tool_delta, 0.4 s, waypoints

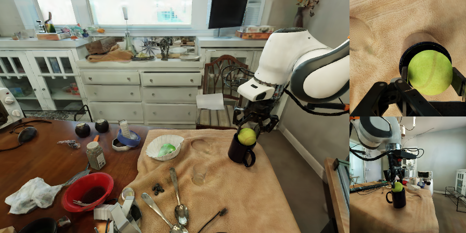R 261 372 499, -7 99 10, 94 10 -32, 61. Camera 511, -1 51 86, 100 1 0

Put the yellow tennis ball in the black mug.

R500498513501501501466
